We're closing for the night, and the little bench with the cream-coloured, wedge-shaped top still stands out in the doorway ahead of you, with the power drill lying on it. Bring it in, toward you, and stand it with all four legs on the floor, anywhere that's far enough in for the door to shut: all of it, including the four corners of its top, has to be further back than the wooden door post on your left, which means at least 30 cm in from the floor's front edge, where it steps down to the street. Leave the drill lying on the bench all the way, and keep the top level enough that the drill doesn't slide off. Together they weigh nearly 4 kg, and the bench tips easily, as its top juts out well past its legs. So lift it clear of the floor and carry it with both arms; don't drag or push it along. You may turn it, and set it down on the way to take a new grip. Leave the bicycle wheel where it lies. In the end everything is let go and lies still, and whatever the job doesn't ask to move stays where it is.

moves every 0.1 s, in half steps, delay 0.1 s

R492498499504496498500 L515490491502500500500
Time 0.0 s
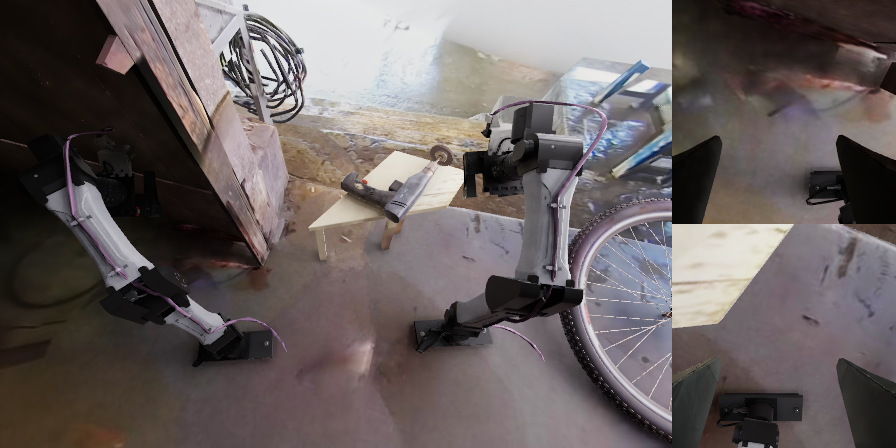C561 R587658357498588547600499506087 L380657346498588548600501503087

R486494497506492496500 L533480481506498502500
R473488490511484491500 L563464461512496501500
R463478485519478488500 L588444447518496503500
R454470478527472484500 L611432437526498504500
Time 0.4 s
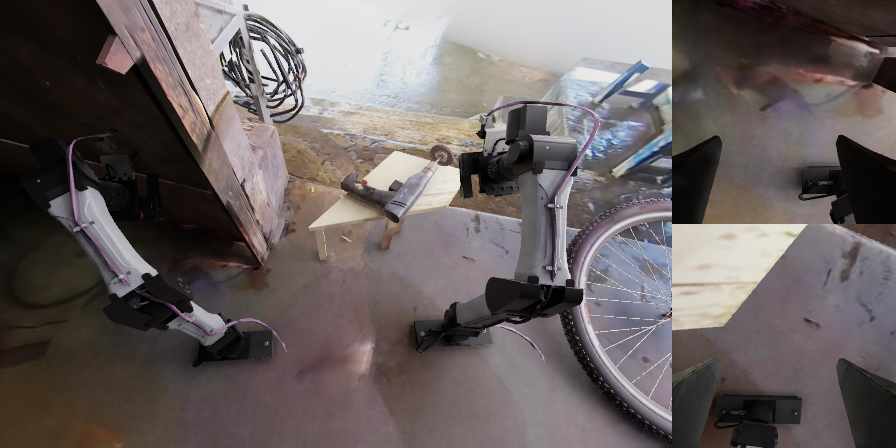C561 R585659358497588548599498510087 L385656342498587549600500504087

R454468474529470484500 L625434430530498502500
R454472474529468482500 L633446427530502494500
R456474475527470482500 L635456431529506490500
R458478475527470484500 L641468436526516480500
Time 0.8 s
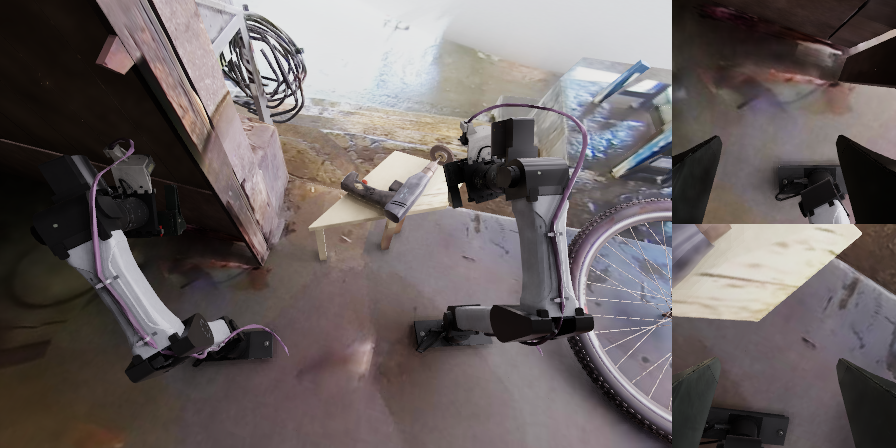C561 R574654355493579561595486528087 L408644328497576565600503501087

R460478475529470484500 L646476442524524474500
R460478473529470486500 L640482450517532466500
R462478473529470486500 L635484457513538463500
R464478473529470486500 L626484472505540461500
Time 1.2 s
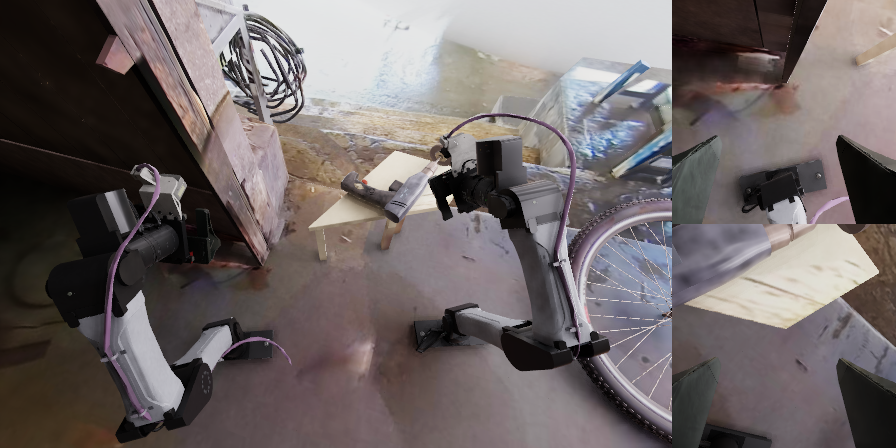C561 R567652352486570570588477541087 L429640319516567572598495483087

R464480473529470486500 L622484476499542460500
R464482475529470486495 L627480486493540458495
R464482475529470488495 L632476491488538457495
R466484475529472488500 L638472517482528457500
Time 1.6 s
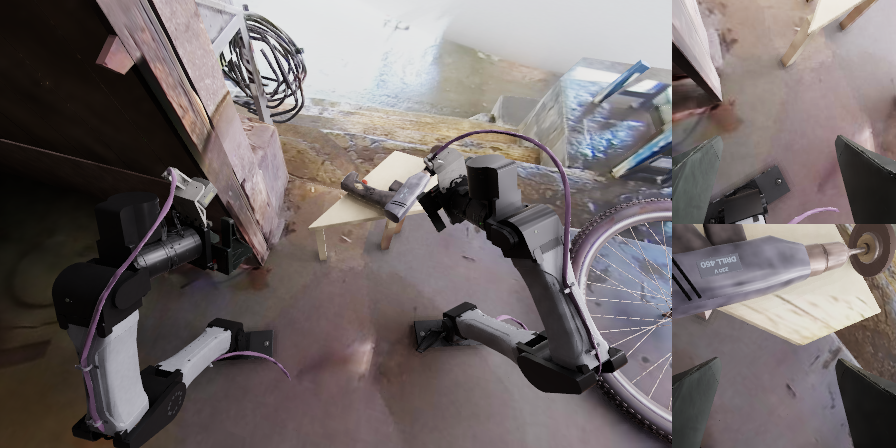C561 R558649348476559577578465552084 L450637316548559565587478456084

R466486475529472488500 L642476543476518458500
R466488477531472487500 L638482571473506462500
R466490479531472487500 L629486582473498464500
R464494479531472487500 L620484589477492466500
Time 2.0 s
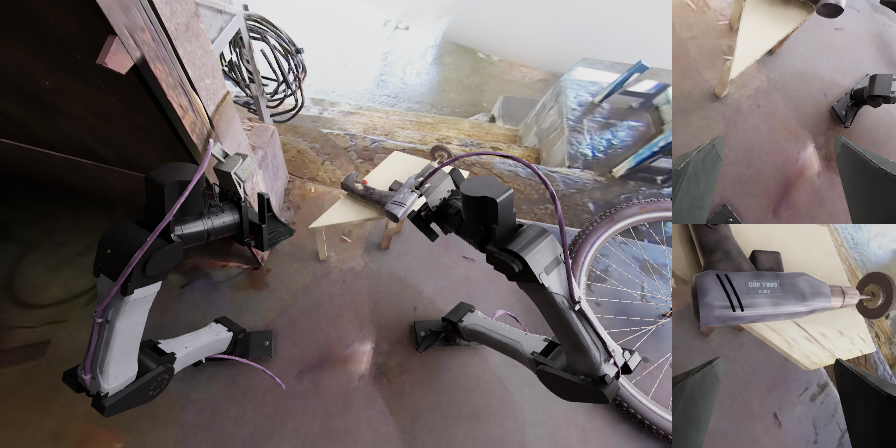C561 R550647344463548580566454559083 L472632325566552554575458448083

R462496479531472487500 L614478593481488467500
R460502481531474485500 L606472598485486465500
R459504483533476485500 L603466604489482465500
R459508485535478483500 L597472606489480465500
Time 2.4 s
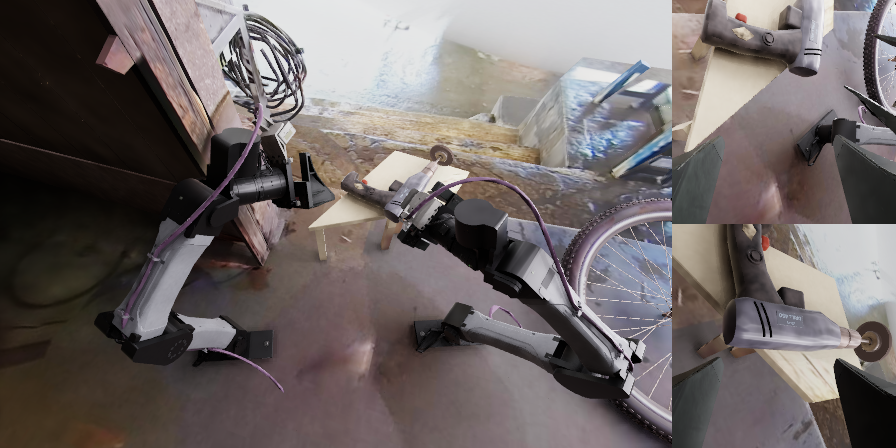C561 R540646339448534579552440560083 L494633347572545553568440458083

R457512489535480481500 L597476610491480465500
R457520495536484477500 L594482615491480465500
R458524497538488477495 L592488619491480463500
R462530501540494473495 L586498621489482461495
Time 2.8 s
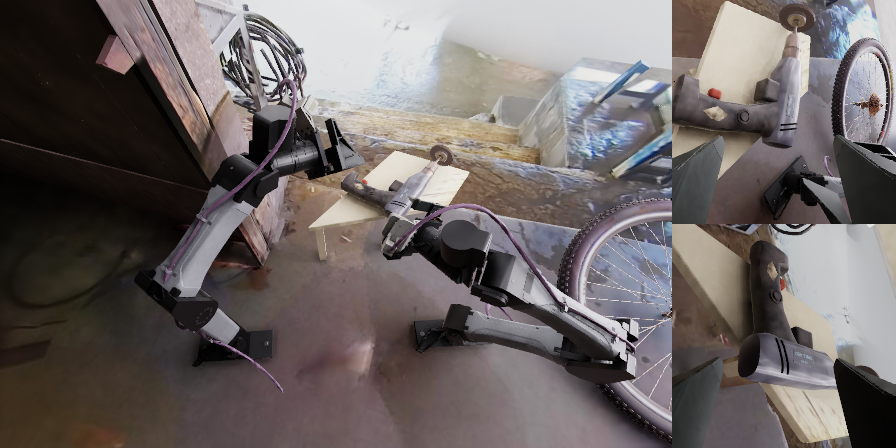C561 R531649338440524577542428555082 L508632365574536557561429465083

R466534505542498471500 L582504622487482459495
R473538508541502467500 L574516624484484457500
R475546508539504463500 L565524629484486455500
R478550506539506463500 L553542628480488453500
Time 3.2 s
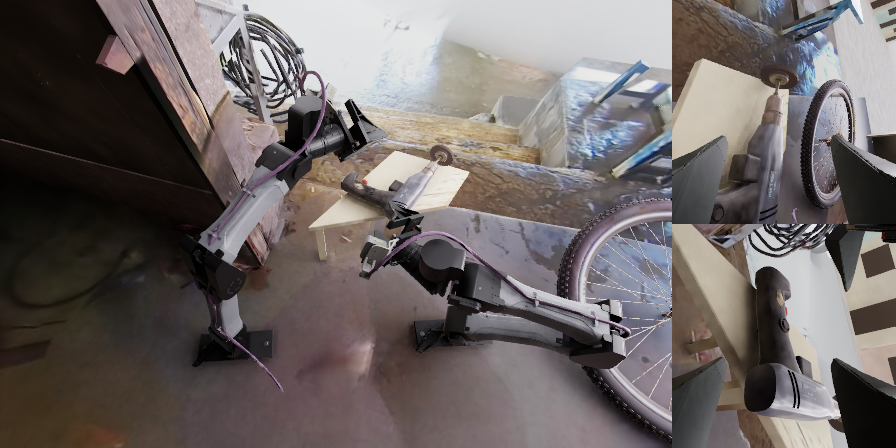C561 R523654338439514578532414540078 L524637386576523561548416473078

R484548503539508463500 L541556629478490454500
R492552501539508463500 L532574618474496454500
R498550498537510463500 L529584608474500452500
R504544496533510465500 L525586584472504456500
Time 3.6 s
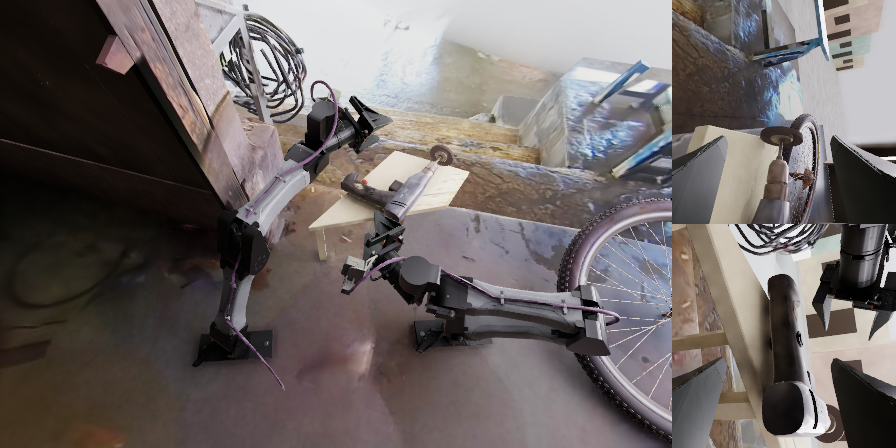C561 R517663339442507581519404522078 L531650408575511565529406483078

R508542495529510466500 L519586565473504460500
R514534497526510470500 L518568543477506466500
R516530499522510474500 L515552531482506471500
R514522499516508479500 L510536521486504477500
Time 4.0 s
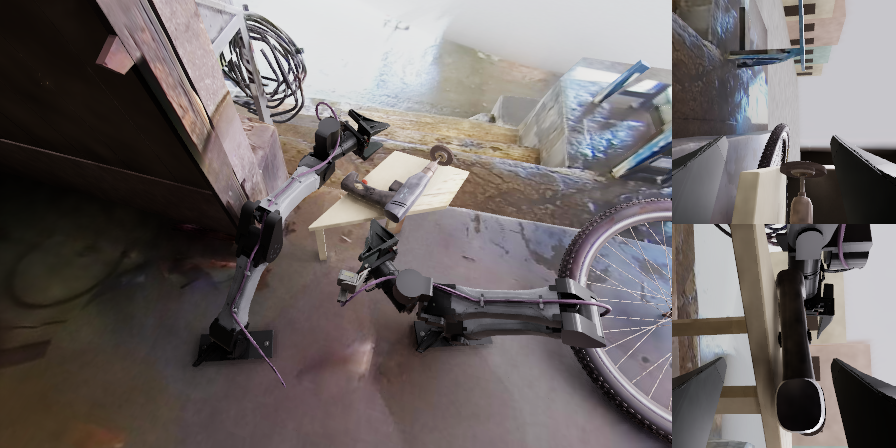C561 R518670338445502584506400507078 L534668419577506563511401497078

R512518499513506483500 L507524517490504481500
R508508497507504489500 L503504512495502486500
R506504498504502494500 L499494510497502492500
R504500496 L497484508502502494500
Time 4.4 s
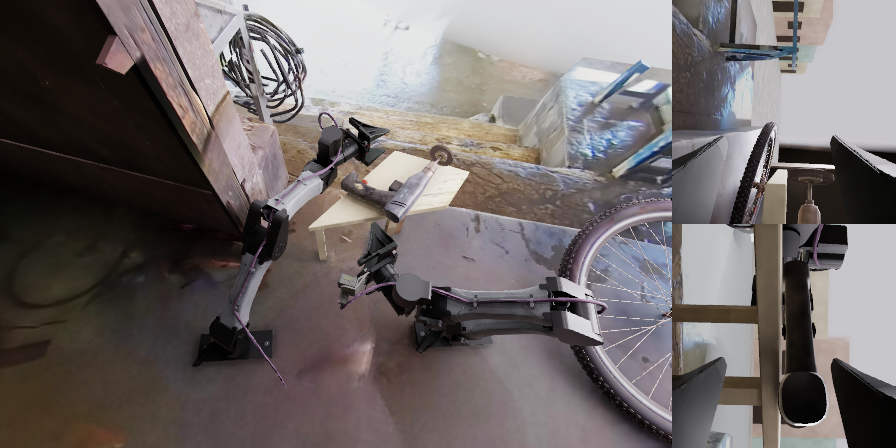C561 R519673338448502585499400501078 L536675420578505562504400504078

R502502498 L496482506504502494500
R502500498 L496488506
R502502496 L496490506
R502502498 L496490506
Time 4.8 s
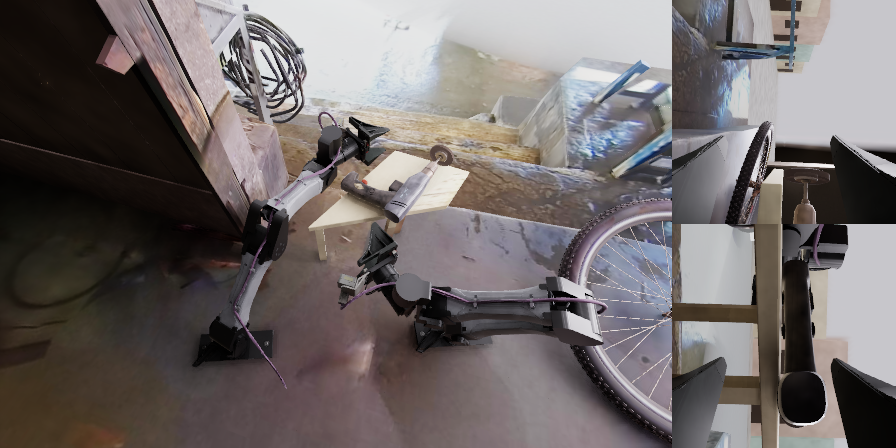C561 R519673338448502585498400501078 L536674420578505562503400504078

R502502498 L496490506
R502502498 L497490508
L497492508
R502502498 L498494504
L500496502
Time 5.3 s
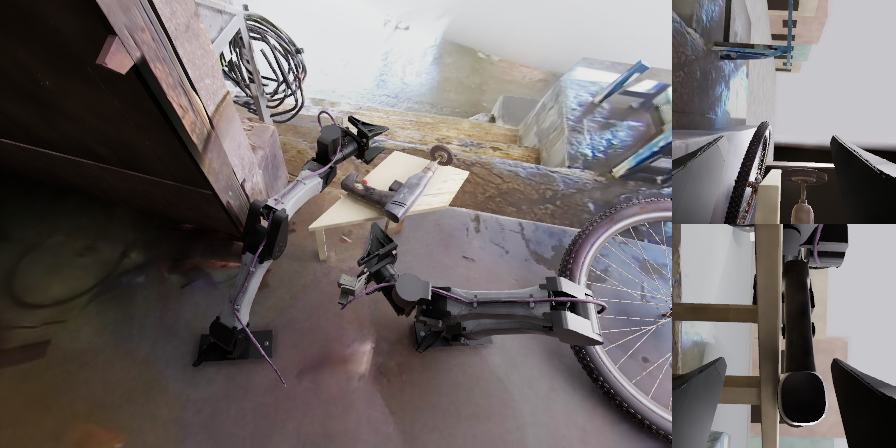C561 R519673338448502585498400501078 L535673421579504562502400504078

L502496502
L502496502
L502496502
L502496502
R497500508 L509498489502508500500
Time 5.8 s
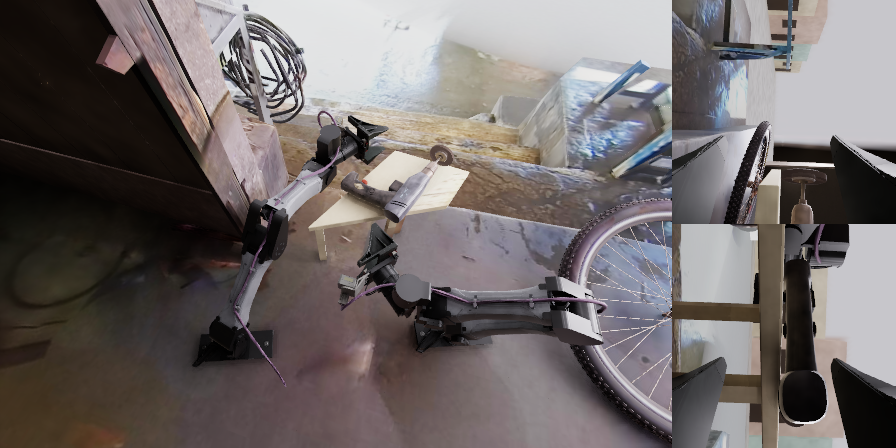C561 R519673338448502586497400501078 L535673421579503562502400504078

R493502519 L518502474502518500500
R485508535500498500495 L528506454502532500495
R480512548500496500495 L535510437502542500495
R474510550500492500494 L538512425502550500495
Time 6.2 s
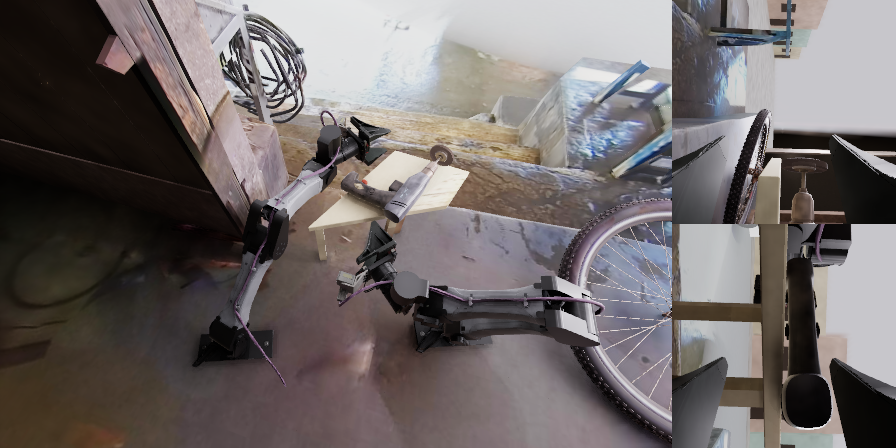C561 R519674341450502587498400501075 L537673418584503555501400503075

R468506551500488500500 L537510417502552500500
R464496551500488502492 L533504413502554500493
R460486553502486504494 L529500409502556500494
R460476547502486506493 L525498412502552500492
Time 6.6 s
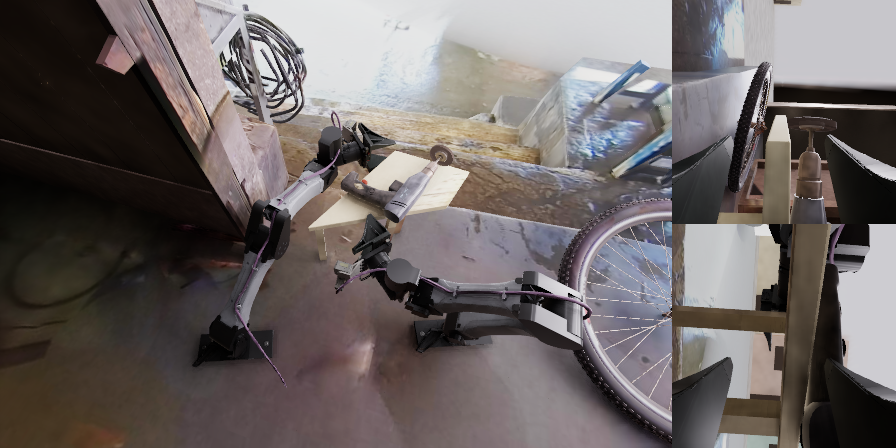C561 R517679350450504586495400502067 L541675409594502533501400503068

R463474543502488506495 L521502416500548500495
R469474533502490506495 L518506430498538502495
R474472528503490508500 L517506442498532502500
R480472520505492508474 L517506457498522502474
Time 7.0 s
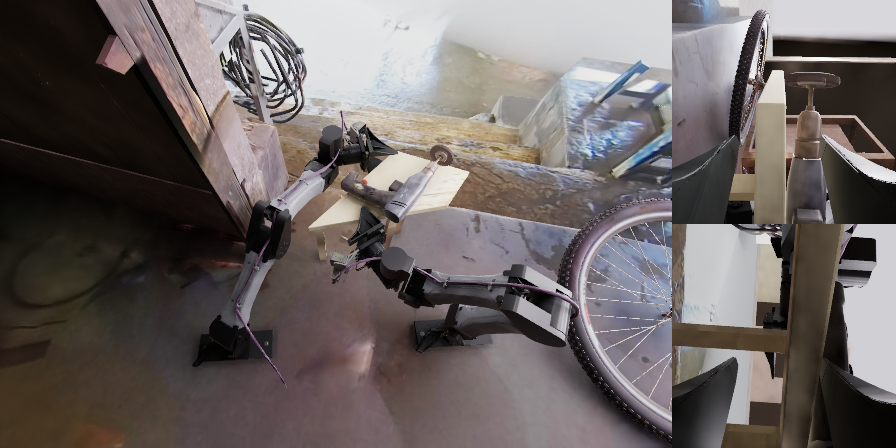C561 R514679355447505584495400503061 L542674400599501514501400501061

R483474515504494506474 L516504469498514502475
R485476511502496506485 L514506477498508502485
R489486511 L514504481500506500500
R489486511 L515504483
